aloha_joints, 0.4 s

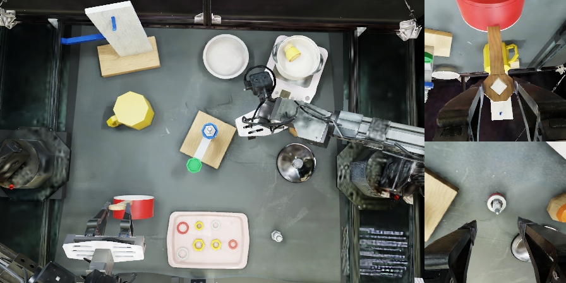R joints -20 4 28 0 56 56, 110 -154 73, 1 1 -100, 27 -96 -1, 49. L joints -40 7 12 30 99 46, -92 182 190, 65 1 -76, -1 100 1, 36. Camera 3 -17 860, 9 -1 -100, 3 -100 1
[-0.698, 0.119, 0.204, 0.520, 1.728, 0.805, 0.52, -0.351, 0.073, 0.490, -0.006, 0.983, 0.972, 0.71]

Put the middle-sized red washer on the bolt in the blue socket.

[-0.698, 0.119, 0.204, 0.520, 1.728, 0.805, 0.00, -0.354, 0.082, 0.490, -0.005, 0.981, 0.970, 0.72]
